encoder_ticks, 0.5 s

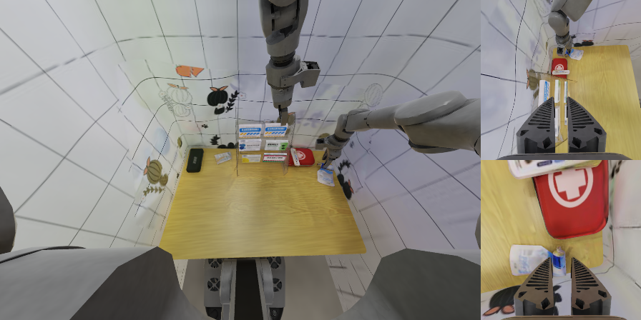R joints 31 -38 -141 -43 40 -11 44, 563 -512 43, 6 -19 -98, 97 -24 10, 49. L joints -74 5 114 -88 -91 52 -22, 520 -146 402, 23 -27 -94, -97 -4 -23, 31. Base. Head 0 53. Camera 52 25 745, 60 1 -80, 1 -100 0
2405,1616,445,1559,2506,1924,2553,49,1202,2106,3346,1049,1010,2643,1802,31,0,0,2048,2048,2655

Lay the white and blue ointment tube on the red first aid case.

2384,1626,452,1595,2507,1941,2559,50,1202,2106,3346,1049,1010,2643,1802,31,0,0,2048,2048,2655
